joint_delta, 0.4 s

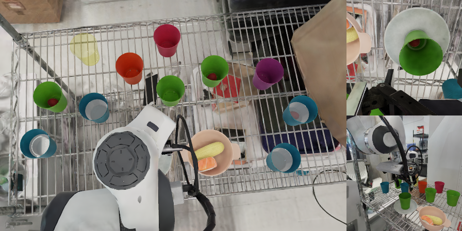R joints 9 31 -3 -116 4 159 -2, 644 62 132, 18 2 -98, -9 100 0, 89. Camera 531 -2 855, 25 -2 -97, -8 -100 0

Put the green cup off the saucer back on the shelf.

R493561508515506546493499
